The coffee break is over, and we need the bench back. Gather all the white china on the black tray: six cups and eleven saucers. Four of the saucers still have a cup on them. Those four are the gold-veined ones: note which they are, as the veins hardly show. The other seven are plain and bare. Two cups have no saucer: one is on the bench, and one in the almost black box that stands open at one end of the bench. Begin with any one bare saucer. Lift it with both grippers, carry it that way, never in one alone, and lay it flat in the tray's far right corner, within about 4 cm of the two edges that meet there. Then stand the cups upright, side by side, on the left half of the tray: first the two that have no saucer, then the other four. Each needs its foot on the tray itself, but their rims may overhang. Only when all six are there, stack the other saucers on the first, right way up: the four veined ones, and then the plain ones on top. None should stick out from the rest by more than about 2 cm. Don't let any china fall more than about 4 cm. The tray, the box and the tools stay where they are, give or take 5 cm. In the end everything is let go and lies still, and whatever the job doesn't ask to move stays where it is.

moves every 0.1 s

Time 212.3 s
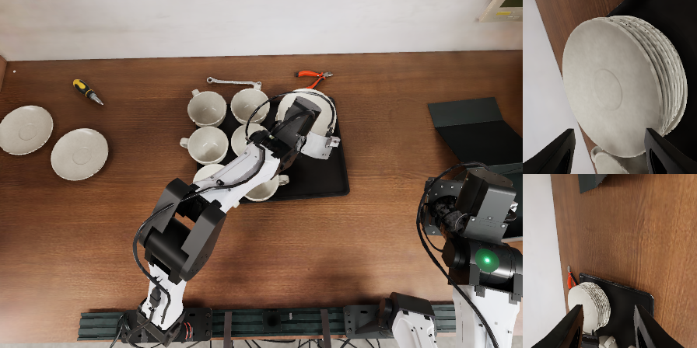C569 R580672307515573567500568426036 L522702360527572564473570434053

hold
L495495491
L491489484499500501500
L486478478
L484462477502499498500
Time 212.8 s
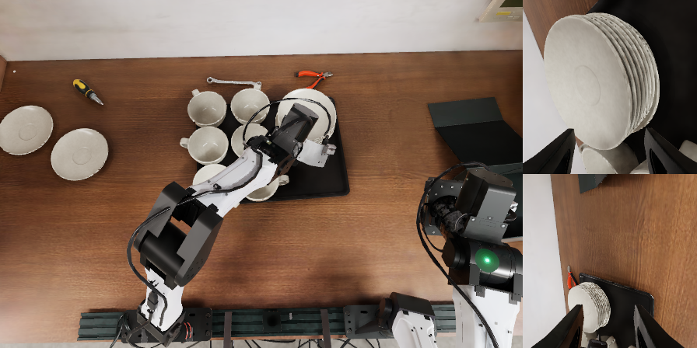C569 R580672307515573567500568426036 L519703355525575561471566431053

L471463485504495497500
L459474492505491497500
L439490496504479498500
L419498500504469499500
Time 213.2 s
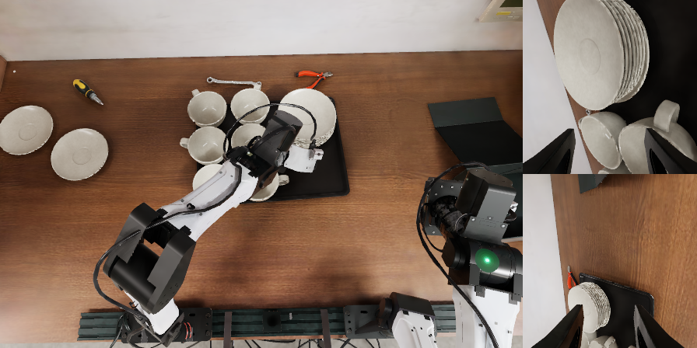C569 R580672307515573567500568426036 L511697350524572565476569432053

L406497502505460499490
L402493503507455499490
L401494501507452500489
L399496499507451501493
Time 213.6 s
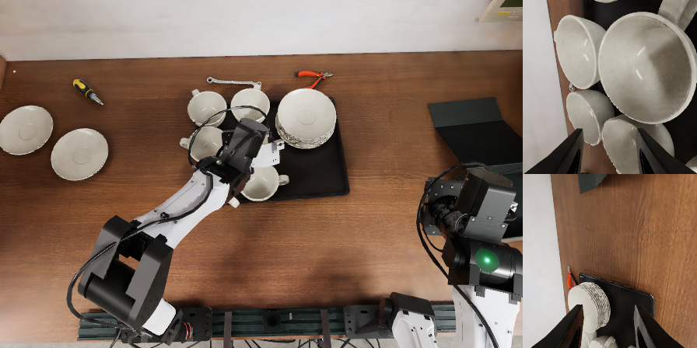C569 R580672307515573567500568426036 L483700350497571570504570429040

L398507496505450504490
L398516493503450506493
L401507499506451505495
L404501505509451504500
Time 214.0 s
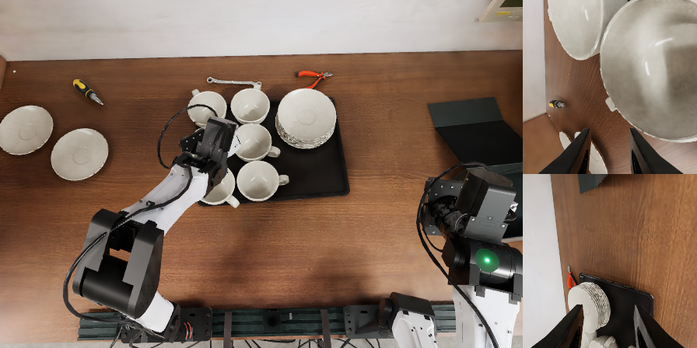C569 R580672307515573567500568426036 L449706349457569558537572442029

L404498505510451505500
L406496505511452506500
L408501500510454506500
L411505497509455507500
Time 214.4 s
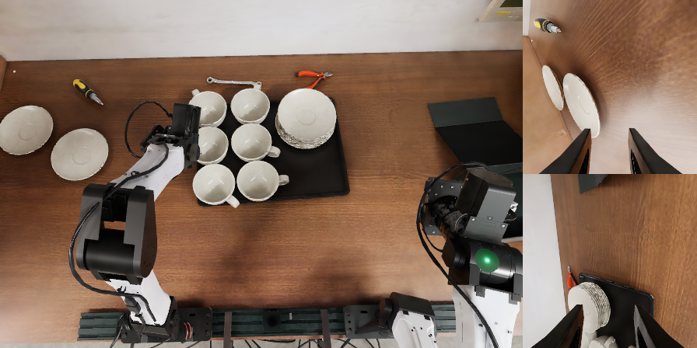C569 R580672307515573567500568426036 L420710349432565533557576467029

L424508497508464507500
L435511499508471507500
L447515500505481506500
L454518503504487505500
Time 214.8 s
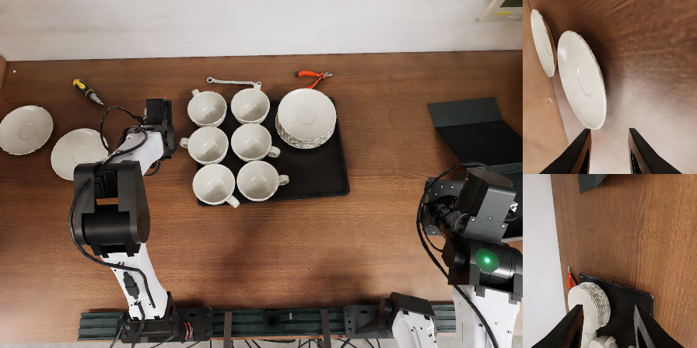C569 R580672307515573567500568426036 L403716349423562516561578486029

L464514502502492504500
L471509500499496504500
L481501501499498504500
L486498500498499504500
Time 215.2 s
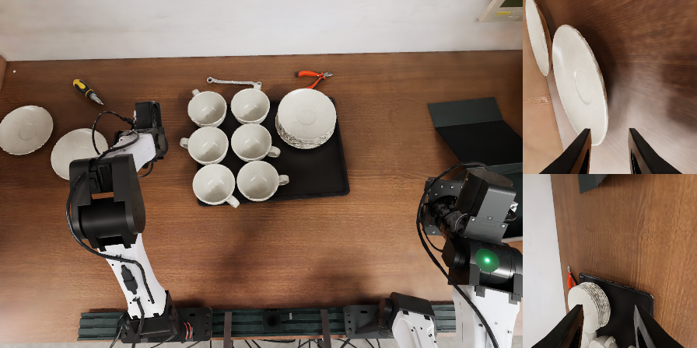C569 R580672307515573567500568426036 L396721350422561515560579492029

L489498498497498503500
L489498497497498503500
L489498498498498503500
L489498498498498503500
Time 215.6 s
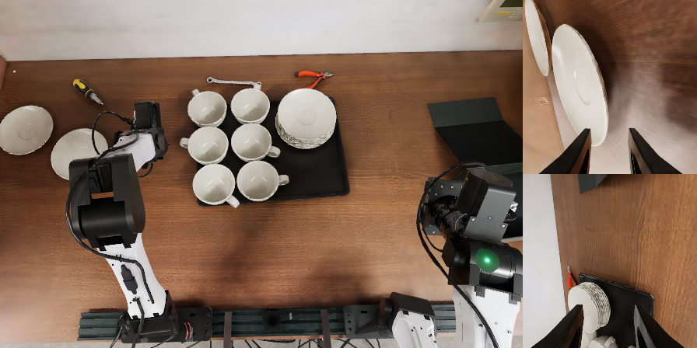C569 R580672307515573567500568426036 L395721349422561514560579491029

L491497499498498503500
L494496500
L497496501
L498498500
